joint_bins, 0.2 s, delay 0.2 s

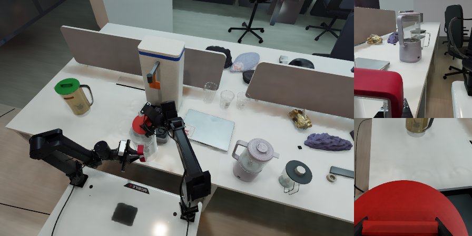R joints 32 85 84 -39 -36 -32, 287 1 289, 18 84 -52, 98 -18 6, 66. L joints -53 81 11 74 24 2, 161 -11 174, 25 -97 6, -97 -25 -3, 12. Camera -210 -290 1056, 58 15 -80, 27 -96 1

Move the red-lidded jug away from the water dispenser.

128 127 127 124 126 125 72 128 128 128 128 128 128 0
